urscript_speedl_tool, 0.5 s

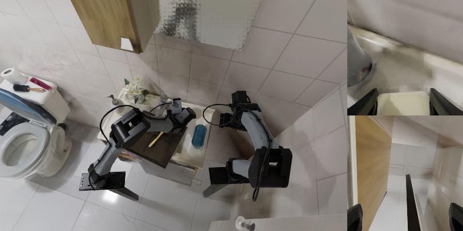R 278 863 407, 3 98 21, 99 0 -16, 84. L 5 943 547, -8 54 84, 99 -5 12, 52. Camera 965, -1 88 47, 100 1 0

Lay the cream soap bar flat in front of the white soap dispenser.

speedl(in_tool([0.000, 0.000, 0.000, 0.00, 0.00, 0.00]), a=5) # right
rq_move(35) # right
speedl(in_tool([0.003, 0.000, -0.002, -0.01, -0.01, 0.00]), a=5) # left
rq_move(141) # left
